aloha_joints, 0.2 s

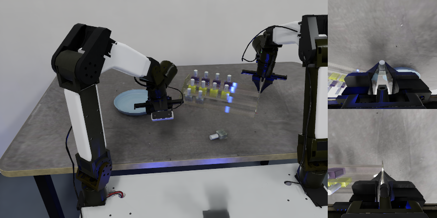R joints 1 111 91 -58 5 27, 417 -314 79, 17 -8 -98, -46 -89 0, 4. L joints -39 90 56 -31 -11 146, 297 102 63, 40 -11 -91, 6 99 -10, 15. Camera -478 156 581, 84 -7 -53, -9 -100 -1
[-0.686, 1.574, 0.971, -0.544, -0.185, 2.543, 0.17, 0.010, 1.942, 1.592, -1.010, 0.081, 0.473, 0.04]

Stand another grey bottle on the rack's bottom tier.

[-0.688, 1.574, 0.976, -0.543, -0.195, 2.537, 0.00, 0.010, 1.942, 1.592, -1.010, 0.081, 0.473, 0.00]
